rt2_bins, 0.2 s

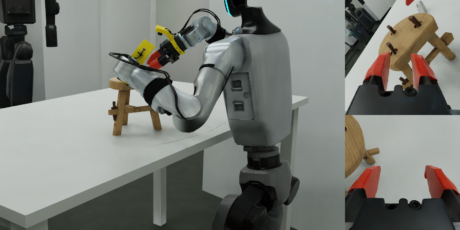R 356 -23 177, 72 37 -59, 60 -77 24, 58. L 265 167 178, 60 -77 -22, -72 -41 -56, 26. Camera -548 1095 352, 57 -79 -23, -81 -59 1

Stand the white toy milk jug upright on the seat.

0 134 101 116 137 126 90 81 129 136 127 136 108 130 182
